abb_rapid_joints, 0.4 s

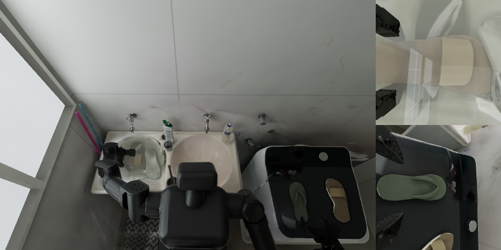R joints 54 -20 -64 -73 -29 -7 67, 26 -678 101, 79 0 -61, -1 -100 -1, 95. L joints -49 48 -81 -32 -5 -13 -43, 430 537 -100, 10 2 -99, -99 -4 -11, 77. Camera -146 13 1398, 52 2 -86, 2 -100 -1
T_ROB_R: MoveAbsJ [53.5,-19.8,-63.6,-72.8,-28.6,-6.6,66.7], vmax, fine, tool0;
T_ROB_R: g_MoveTo 94.6;
T_ROB_L: MoveAbsJ [-48.8,48.3,-81.3,-32.2,-5.2,-13.2,-42.8], vmax, fine, tool0;
T_ROB_L: g_MoveTo 76.8;

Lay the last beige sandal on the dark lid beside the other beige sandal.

T_ROB_L: MoveAbsJ [-49.6,55.3,-81.4,-44.3,-6.6,-6.3,-44.7], vmax, fine, tool0;
T_ROB_L: g_MoveTo 36.3;
